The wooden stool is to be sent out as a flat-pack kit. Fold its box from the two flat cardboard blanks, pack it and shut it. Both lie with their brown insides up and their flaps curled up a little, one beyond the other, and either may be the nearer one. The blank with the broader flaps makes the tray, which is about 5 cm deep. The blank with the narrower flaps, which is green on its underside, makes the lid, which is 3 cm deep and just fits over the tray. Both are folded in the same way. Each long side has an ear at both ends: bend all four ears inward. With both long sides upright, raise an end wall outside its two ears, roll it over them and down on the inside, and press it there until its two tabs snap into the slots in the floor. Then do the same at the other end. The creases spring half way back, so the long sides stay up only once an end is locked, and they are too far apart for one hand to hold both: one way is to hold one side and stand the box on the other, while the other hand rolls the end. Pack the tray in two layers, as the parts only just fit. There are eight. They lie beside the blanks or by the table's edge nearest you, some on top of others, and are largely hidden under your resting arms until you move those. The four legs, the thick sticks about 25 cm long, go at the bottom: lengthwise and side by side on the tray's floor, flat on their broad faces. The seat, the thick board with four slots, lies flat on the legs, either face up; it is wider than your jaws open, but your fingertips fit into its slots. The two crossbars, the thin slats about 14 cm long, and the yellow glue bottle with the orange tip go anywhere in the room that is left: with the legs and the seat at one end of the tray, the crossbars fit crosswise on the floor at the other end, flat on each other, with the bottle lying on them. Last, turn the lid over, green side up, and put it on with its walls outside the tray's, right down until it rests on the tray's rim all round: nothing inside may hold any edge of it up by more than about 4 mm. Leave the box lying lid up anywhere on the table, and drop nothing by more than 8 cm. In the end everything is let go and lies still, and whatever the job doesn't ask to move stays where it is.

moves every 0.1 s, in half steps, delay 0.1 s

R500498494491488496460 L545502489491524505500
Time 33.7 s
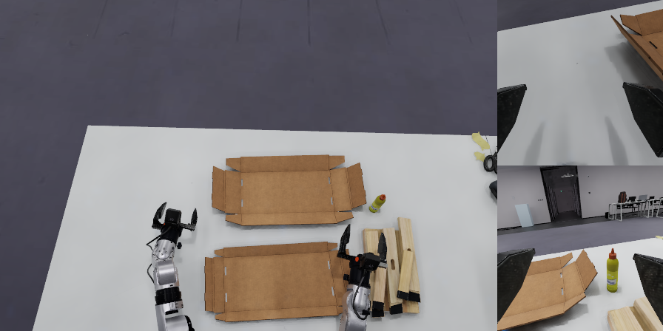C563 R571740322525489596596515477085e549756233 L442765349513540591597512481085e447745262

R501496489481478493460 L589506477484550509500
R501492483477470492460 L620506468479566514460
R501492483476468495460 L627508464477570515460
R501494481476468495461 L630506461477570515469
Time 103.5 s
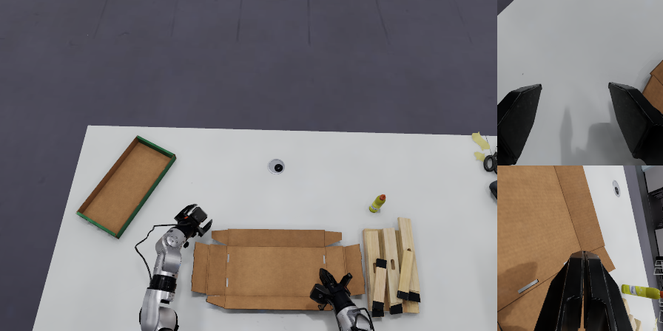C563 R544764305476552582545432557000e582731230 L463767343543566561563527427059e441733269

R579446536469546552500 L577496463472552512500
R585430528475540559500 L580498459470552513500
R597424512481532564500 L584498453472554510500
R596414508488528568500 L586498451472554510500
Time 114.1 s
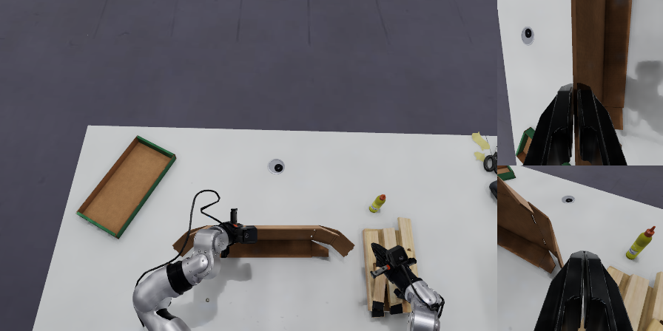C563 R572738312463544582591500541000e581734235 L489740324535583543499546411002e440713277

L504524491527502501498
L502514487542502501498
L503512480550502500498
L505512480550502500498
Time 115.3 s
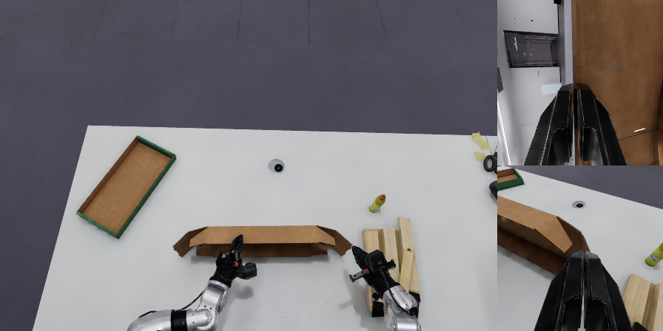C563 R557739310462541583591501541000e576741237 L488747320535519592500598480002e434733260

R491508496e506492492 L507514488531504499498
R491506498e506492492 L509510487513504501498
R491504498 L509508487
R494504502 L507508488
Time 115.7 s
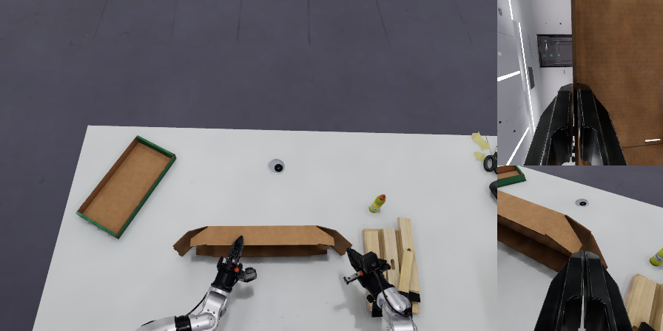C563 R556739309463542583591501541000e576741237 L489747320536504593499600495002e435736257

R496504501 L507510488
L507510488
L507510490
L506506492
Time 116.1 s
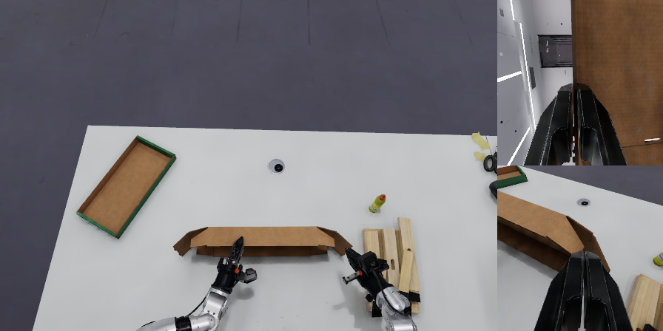C563 R556740309462543582591502541000e576741238 L489748319536504593500600496002e435737257

L505506495
L503506497
L501504498
L501504498
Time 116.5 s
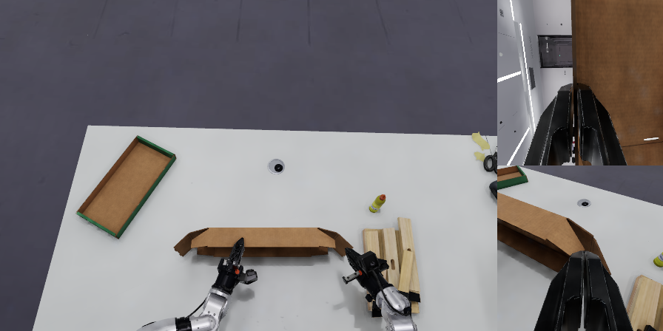C563 R556740309462543582591502541000e575742240 L489748319536504593500600495002e435737257

L502504499
L502504499
L502504499
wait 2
R488512522498508501500 L500506508
R473522545496516499500 L500508515
R463532559493520498500 L500510521
R462540557490520495500e461520567 L500512523496500499498
R474558534490514495500e484512509 L498512515
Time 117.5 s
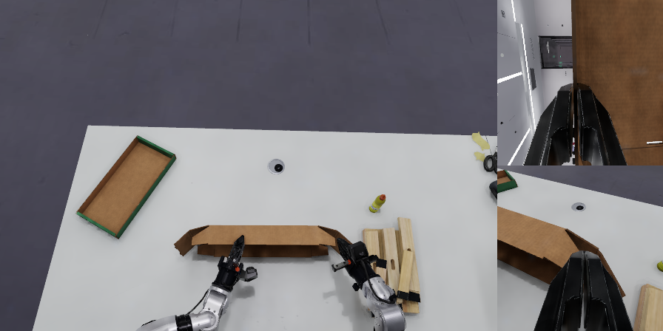C563 R551743319472543586595501530000e571745246 L489748322537503593500600496002e436737257

R478570510493504498500 L498512507
R473558501 L499510502
R471536506 L498510501
R464520504 L498510501
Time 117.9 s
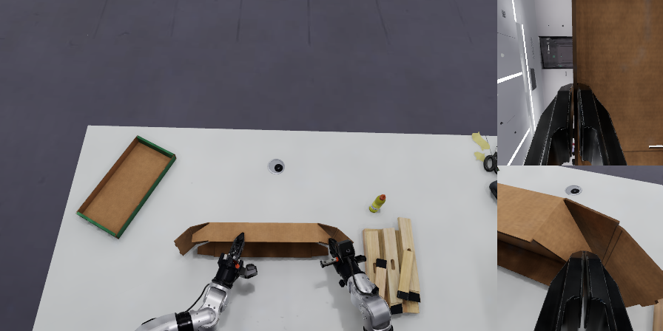C563 R547754320474547584596502528000e569748244 L489748323537503593500600496002e436737258

R463514502 L498510501
R475504501 L500510500
R484498501 L500510500
R506498484504494499500 L498510501
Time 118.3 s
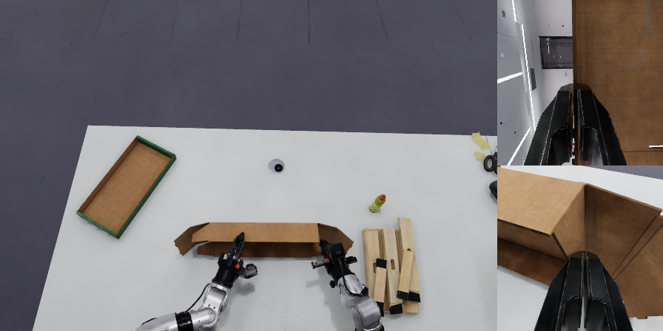C563 R544757320475548584596502528000e568748241 L489748323537503593500600496002e436737258

R524504466502488499500 L498510501
R535502457504486501500 L498510501
R537494462507486502500 L500510500
R526528476502490499500 L500510500
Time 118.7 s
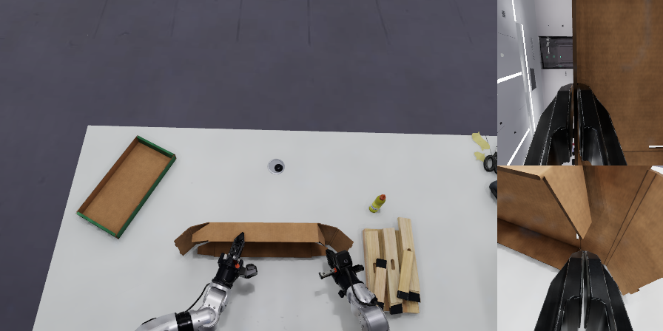C563 R549761312468550581594503535000e571746234 L489748323537503593501600496002e436737258

R520564490499496496500 L498510501
R513592494494498493500 L500510500
R510604491490498495500 L498510501
R501584504495498495500 L498510501
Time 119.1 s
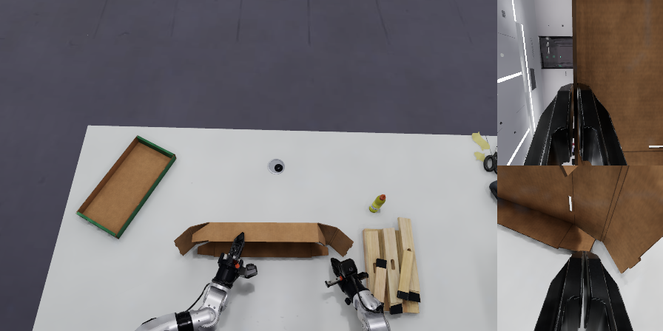C563 R553775310469554578593503536000e571745229 L489748323537503593501600496002e436737258

R492564517 L499510498
R490532515 L499510498
R491512507 L498510499
R490500524 L498510501
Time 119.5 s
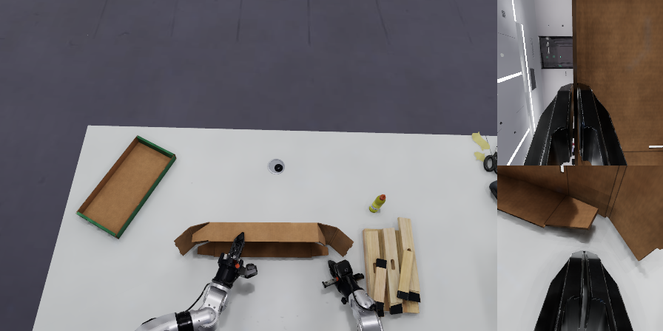C563 R552784311469556577593502535000e569747232 L489748323537503593501600496002e436737258

R484496546 L499510498
R480490541502500501500 L498510499
R477486521502504501500 L498510499
R469474509504504501500 L499510498
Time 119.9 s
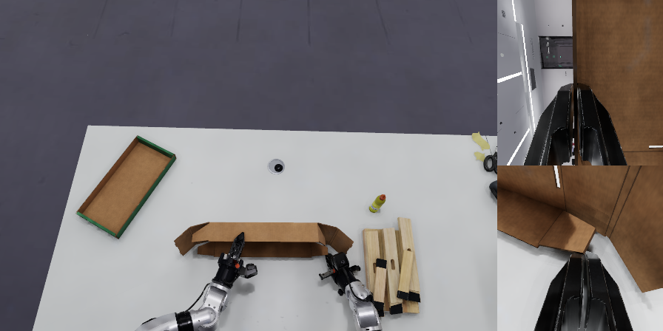C563 R551784317470555578594502534000e567749236 L489748323537503593501600496002e436737258

R460462512509504502500 L498510499
R458462512511502503500 L498510499
R457464510514502504500 L499510498
R465472508514502504500 L498510499
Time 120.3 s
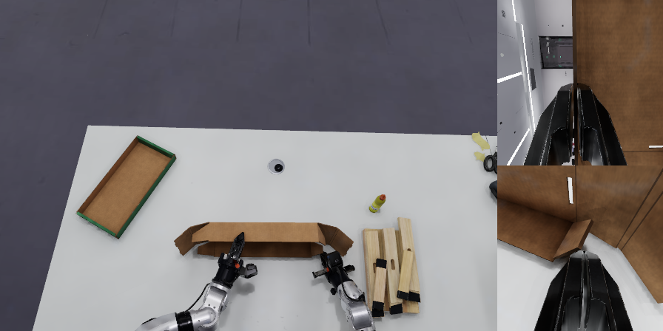C563 R545780318473552581595502531000e565750236 L489748323537503593501600496002e436737258

R471476506511502503500 L498510499
R480482504509502502500 L499510498
R484486502506500500500 L499510498
R496478478507492502500 L498510501
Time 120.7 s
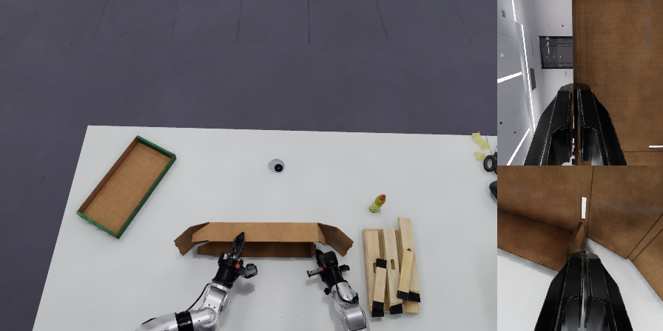C563 R543778318475549583596501529000e564751233 L489748323537503593501600496002e436737258

R506470457507484504500 L498510501
R515458444512482505500 L499510498
R514448446514482506500 L498510499
R504456470512488505500 L498510499
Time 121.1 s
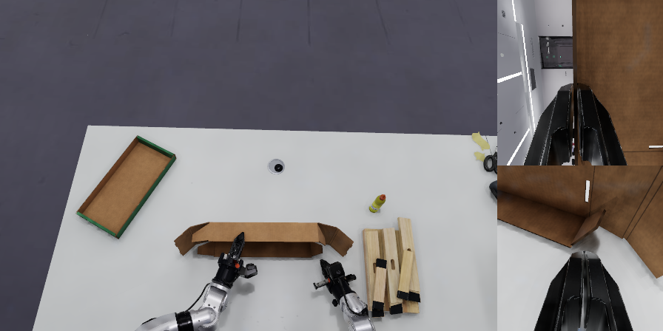C563 R547776307467549581593502537000e567748227 L489748323537503593501600496002e436737258

R496466495511492503500 L499510498
R493478506507496504500 L499510498
R495486504 L498510499
R497490503 L498510499
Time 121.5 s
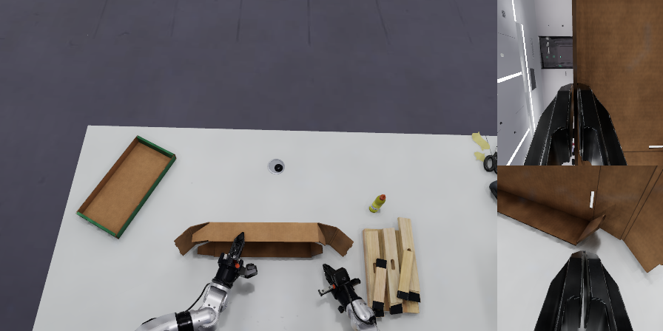C563 R546773306464545581592502540000e568745223 L489748323537503593501600496002e436737258

R497492503 L498510499
R497492503 L499510498
R496494501 L498510499
R498494501 L498510499
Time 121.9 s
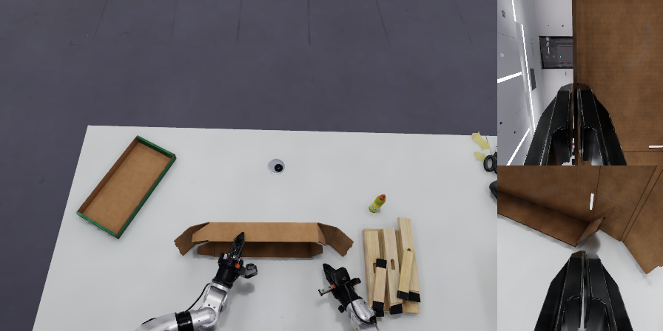C563 R546772307464545582592502540000e568745223 L489748323537503593501600496002e436737258

L499510498
L499510498
L498510499
L498510501
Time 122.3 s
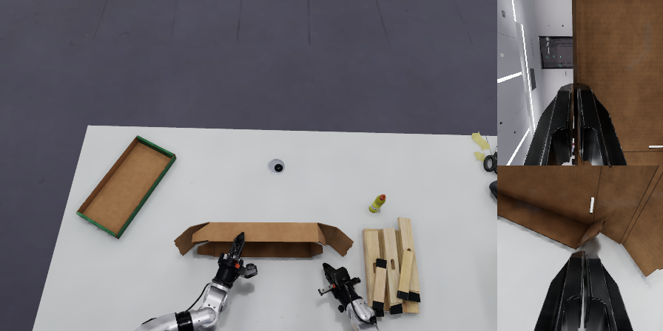C563 R546772307463544582592502540000e569745223 L489748323537503593501600496002e436737258

R529492500504498501540 L498510499
R556482499507496504540 L498510499
R575480499509498504533 L499510498
R579478500510498505513 L498510499
R584476501510498505500 L498510499
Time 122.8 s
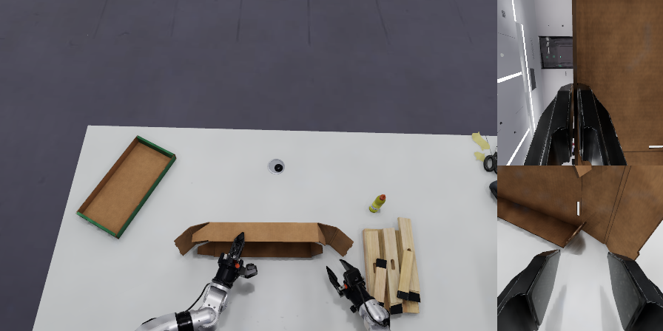C563 R555768307459539583590503543043e571743223 L489748323537503593501600496002e436737258

R583478499510498505500 L499510498
R583476499512498505500 L498510499
R585474501512496505500 L498510499
R585476501510498505500 L499510498
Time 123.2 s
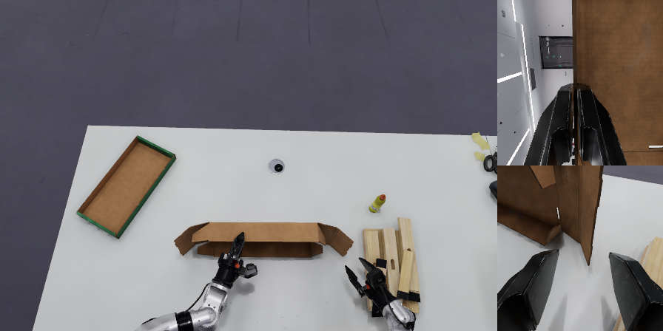C563 R568764306455532583588503547043e574741225 L489748323537503593501600496002e436737258

R562482528507500502500 L499510498
R541488557 L498510499
R524496564 L498510501
R517512560494504500500 L499510498
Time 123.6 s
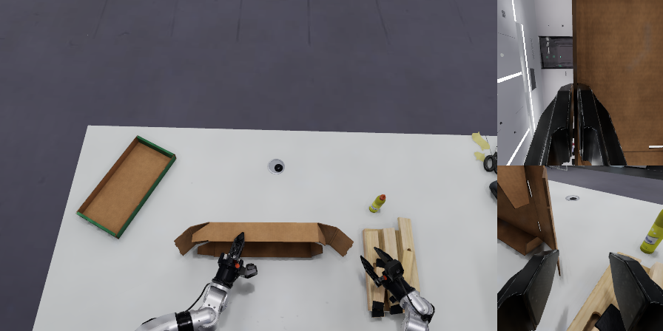C563 R576760315453526584588501548043e576740235 L489748323537503593501600496002e436737258

R513518561492504500500 L498510499
R510516566493502498500 L499510498
R509518566493502498500 L499510498
R508518541495502497500 L498510499
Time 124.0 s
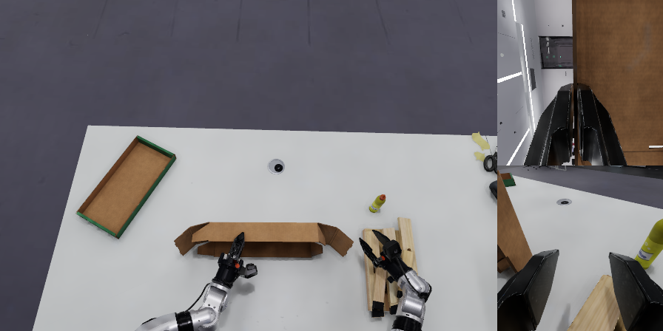C563 R576760328453527584588502548043e576740245 L489748323537503593501600496002e436737258

R505518517495502497500 L498510501
R485510490496498499500 L498510501
R461500480498492499500 L498510499
R441496467500490500500 L498510499
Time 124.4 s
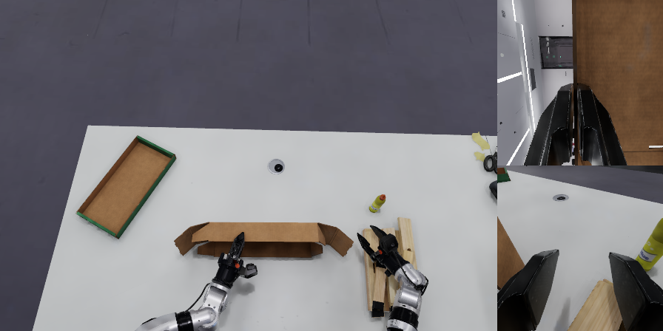C563 R574764327453530583587504549043e575741247 L489748323537503593501600496002e436737258

R433492463502488501500 L499510498
R454490476504492501500 L498510499
R452488478504494501500 L499510498
R444494472 L499510498
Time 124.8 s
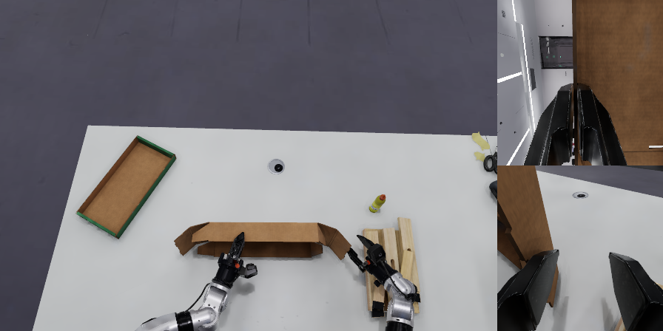C563 R565764321449529581585503553043e574743239 L489748323537503593501600496002e436737258

R454494476 L498510499
R447494482502496499509 L498510501
R437498483502498499509 L498510499
R450502485500498500505 L499510498
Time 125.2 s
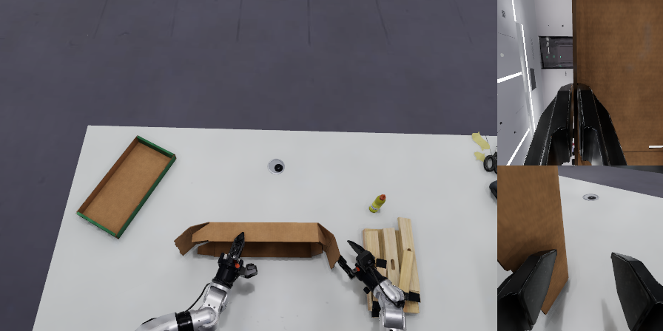C563 R555764316448528581585504553051e572745234 L489748323537503593501600496002e436737258

R447502496 L499510498
R441506504 L498510499
R427506515499498498507 L498510501
R429504522499498498507 L498510501
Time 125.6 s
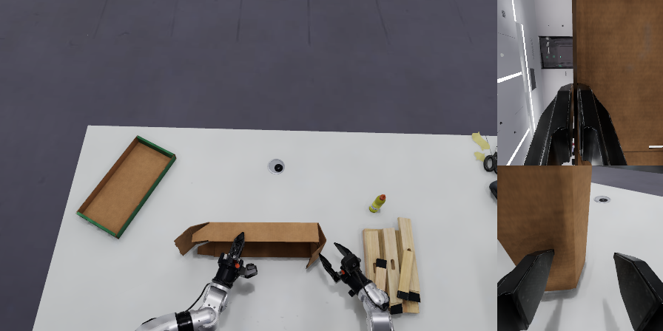C563 R545764316447528580584504554054e570747233 L489748323537503593501600496002e436737258

R455504517 L498510499
R461504517502504499500 L499510498
R462504519506510500500 L498510499
R466502518506510500500 L498510499
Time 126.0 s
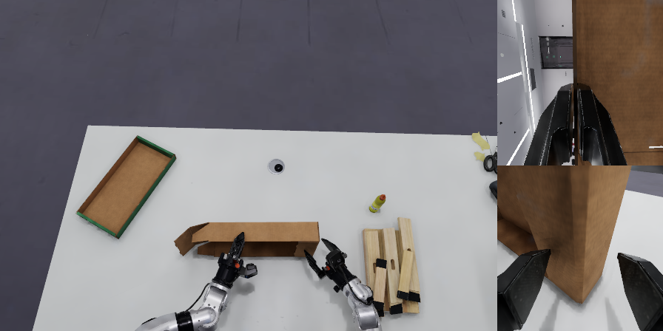C563 R537765320449527582585505552057e566750235 L489748323537503593501600496002e436737258

R481500514508516500492 L498510499
R490500515508524500492 L498510499
R499498513511532501486 L498510499
R505498509510534499490 L498510499
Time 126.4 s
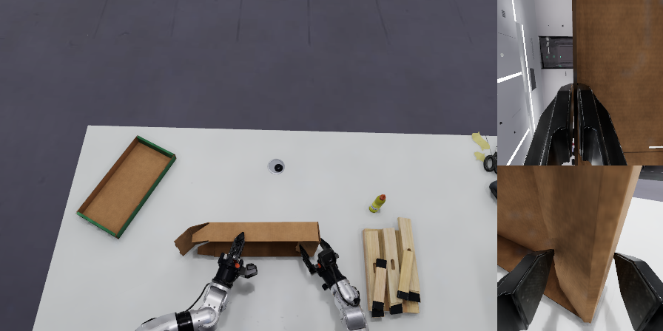C563 R536765323463523590593504538047e560753235 L489748323537503593501600496002e436737258

R510498505512530499481 L499510498
R512498505512524499485 L498510499
R512498505512520499492 L498510499
R505498505508512500500 L498510499
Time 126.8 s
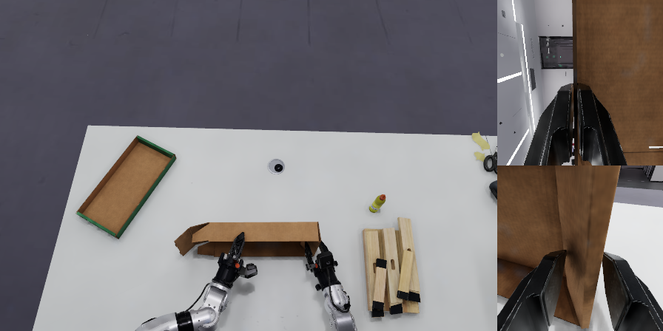C563 R538765323477517596597503523029e555755233 L489748323537503593501600496002e436737258

R509500508510520497486 L498510499
R511500509514530498486 L498510499
R509502508512524497492 L498510499
R503502503505524495483 L498510499
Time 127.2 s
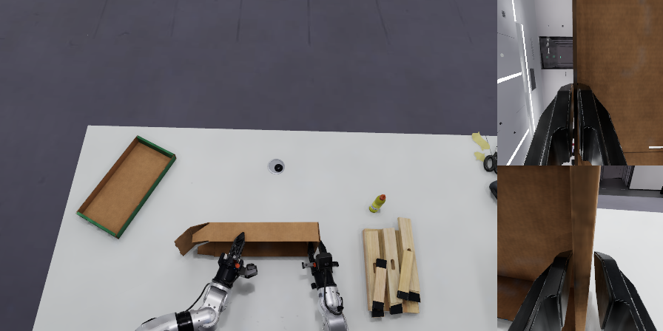C563 R540765325491510599600503509016e550756232 L489748323537503593501600496002e436737258

R499502502500528494484 L498510499
R498502501499522496490 L496510499
R494502500499508496492 L494510500
R492502500499500498492 L494510500
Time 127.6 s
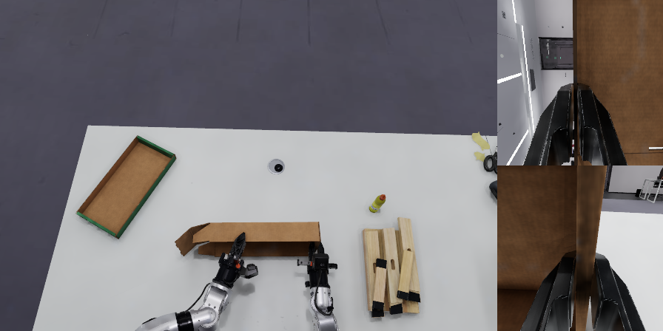C563 R541765325503509600600500497009e546756233 L490748323538503592501600496003e436737258

R492502500500500500492 L494510500
R492502500 L494510500
R492502500 L494508502
R494502500 L494508502
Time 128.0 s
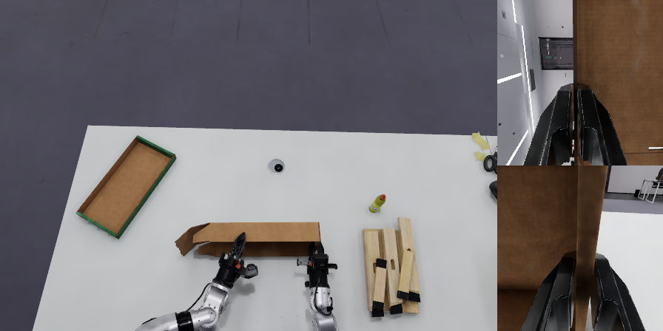C563 R541765325504509600600500496009e546757233 L490748323538503592501600496003e436737258

R494502502 L494508502
R494502502 L494508502
R496502501 L494508502
R496502499 L494510502
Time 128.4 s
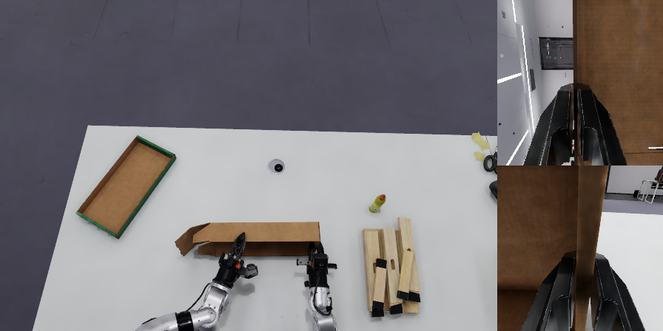C563 R541765325504509600600500496008e546757233 L490748323538503592501600496003e436737258

L494510500
L494508502
L494508502
L494508502
L494508502
L494510500
R498500501500500500522 L494510500
R498500501500500500522 L494508502
R500498479499498498516 L494508502
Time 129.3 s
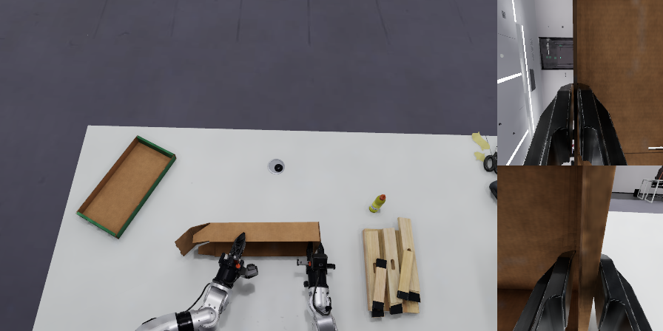C563 R540766325503510599600501497027e546756231 L490748323538503592501600496003e436737258

R504490457 L494508502
R502482443 L494508502
R498476442506500498500 L494508500
R499476444508500500500 L494510500
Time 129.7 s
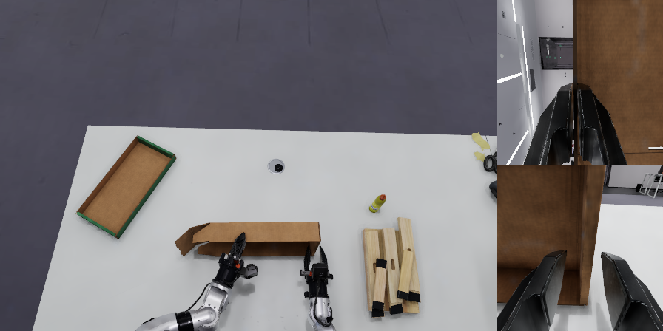C563 R540767315503513599600501497029e546754224 L490748323538503592501600496003e436737258

R499476444508500500500 L496510501
R485462461511496480500 L494508502
R469446478514490461500 L494508502
R466448489516484441500 L494508502
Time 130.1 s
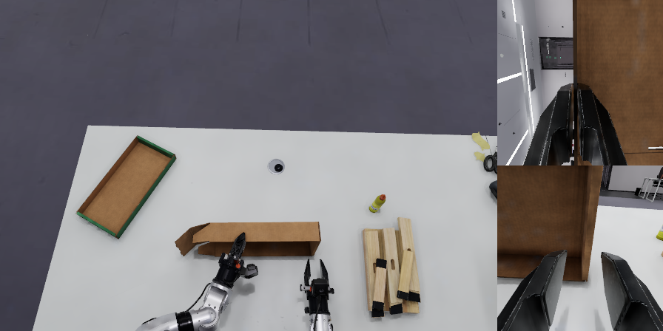C563 R537762308501509600600491500029e548752217 L490748323538503593501600496003e436737258

R473460491516484431500 L494508502
R476466495516482427500 L494508502
R477464498518482426500 L494508502
R477466500518482424500 L494508502
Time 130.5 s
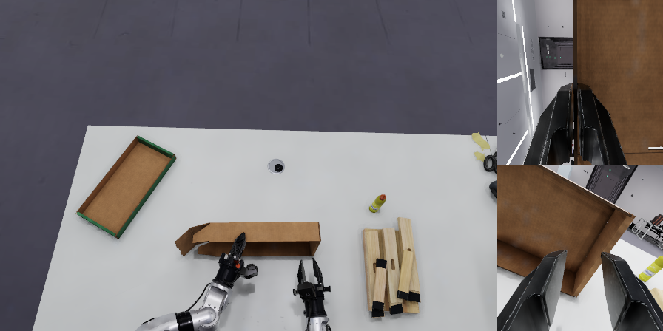C563 R532756307491502600587451508029e553751218 L490748323538503593501600496003e436737258

R476468503518482424500 L494508500
R477468507518482424500 L494510500
R479468508518482424500 L494508502
R479470508518482424500e523498523 L494508502
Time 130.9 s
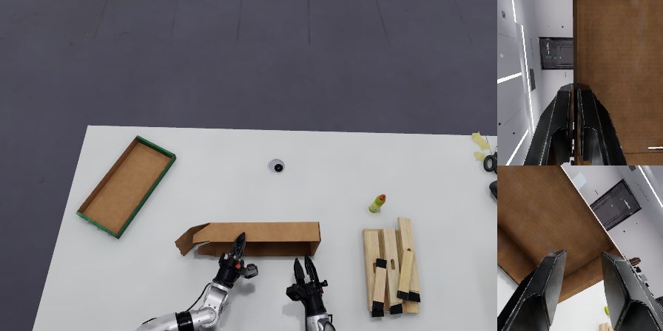C563 R527752308478499598554417512029e559750222 L490748323538503593501600496003e436737258

R482470509518484424500e524498524 L494508502
R482470511518484424500 L494508502
R480470512520482424500 L494510500
R489480505513490451500 L494510500
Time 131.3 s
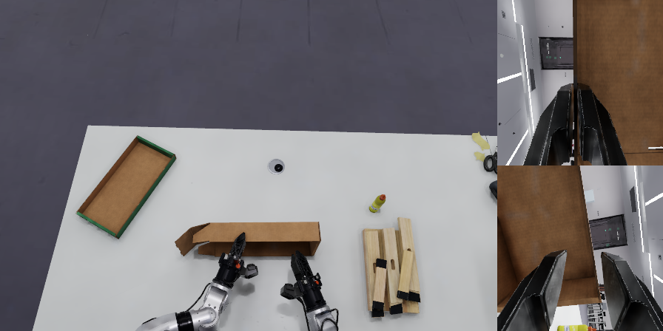C563 R522748310466503594511401507029e563750227 L490748323538503593501600496003e436737258

R499488502508496477500 L494508502
R504492501503500495500 L494508502
R504492501 L494508502
R504490501 L494508502
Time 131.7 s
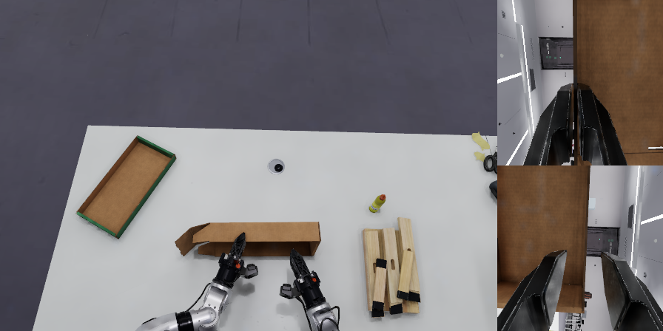C563 R521748310464505593501400506029e565749229 L490748323538503593501600496003e436737258

R507490502 L494510500
R507492502 L494508502
R504496501 L494508502
L494508502
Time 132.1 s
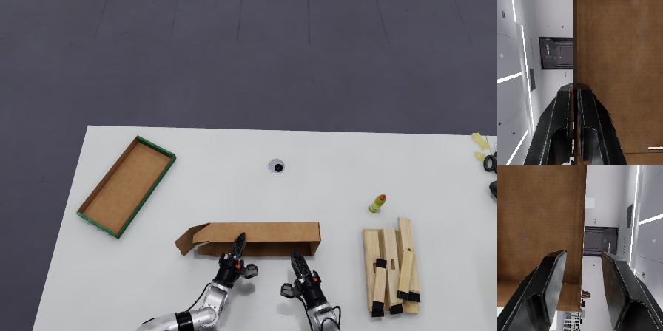C563 R522747310464504593501400505029e565750231 L490748323538503593501600496003e436737258

L494508502
L494508500
L494508500
L494508502
R488502532 L494508502
R477504567 L494508502
R471514589 L498498501500500500498
R474526591493502498500 L500486500503502497498
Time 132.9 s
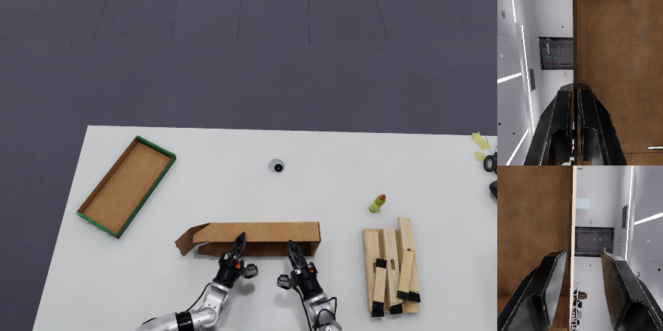C563 R518745319464501593501400501029e562752237 L490748323538503593501600496003e436737258

R485524558493502498500 L500486500
R497520526495502497500 L500488500
R502510506496502499470 L499494502502500499498
R501502504498500501470 L499498502500498500498
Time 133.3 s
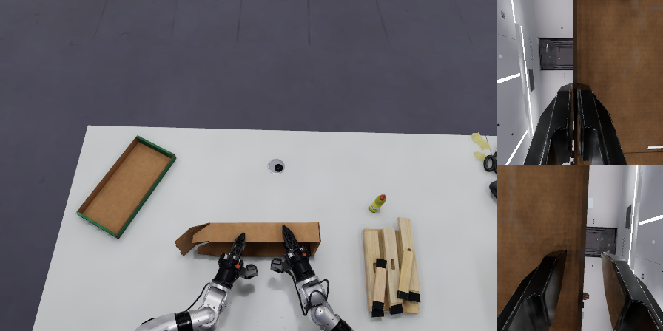C563 R516748326464503593500400504016e559753245 L490748322538504592501600495003e436736258

R501502504500500500484 L499498502500498500526
L499498502500498500526
L497492503506500500517
L497480505510500499500
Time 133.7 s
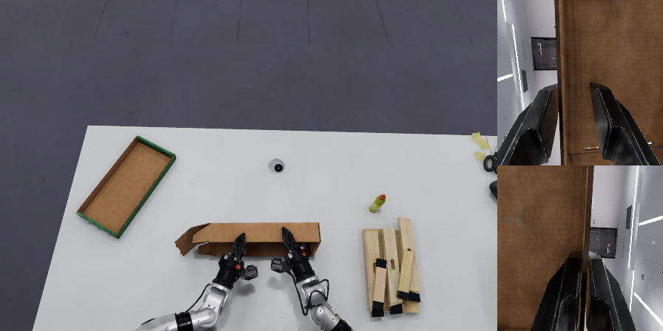C563 R516748326464503593500400504002e559753245 L490751322538509592501599490027e436737258

L497478505512500499500
L497476505510498499500
L497478505510498499500
R498504501498500501498 L490478486510498499500
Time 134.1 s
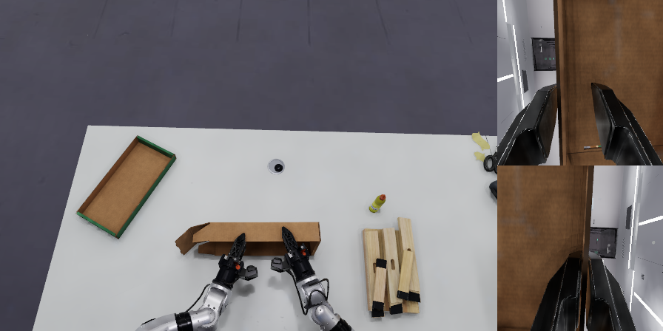C563 R516748327464503593500400504002e559753246 L490751322538508592501600491028e435736257

R498508501496500499498 L486480465508500498500
R498512501 L481486449
R498516499493500498498 L485486446
R498516499493500498498 L480500468486494481500
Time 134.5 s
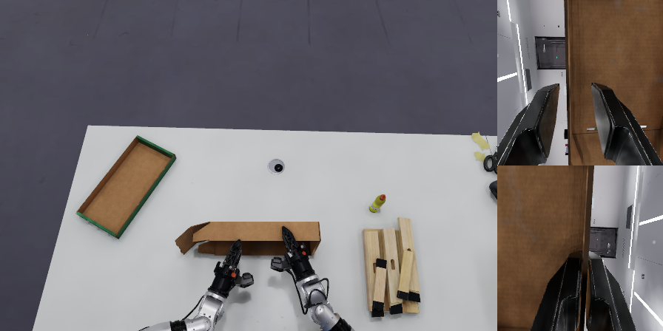C563 R516748327465503593500400504002e559753246 L486749315538506592501600493028e433735253

R497516497493500498498 L476514490469484463500
R497516497494500500498 L469520507457478452500
R497516497494500500498 L467518509454476449500
R496516495493498498498 L467512509454478447472
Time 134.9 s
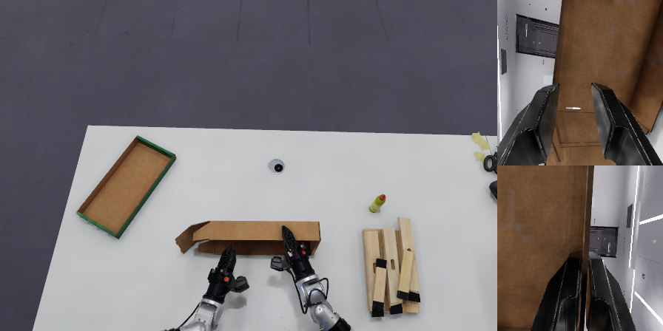C563 R517748327465504594500400504002e559753246 L480753314529520594526593472028e431735247

R496516495493498498498 L465510508453478445472
R496514495 L462498507457480444486e498506465
R497512497 L460490505459480443500e501506466
R499512496 L454470505464482440500
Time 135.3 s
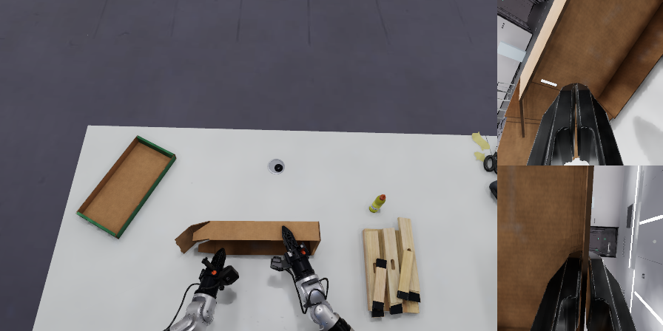C563 R516748327465504594500400504002e559753246 L473756314525538589558568454000e431735242

R499512496 L447458505465484437500
R499510496 L437442499471484434500
R499510498 L426432496474484432500
R499510498 L412430490476484432500
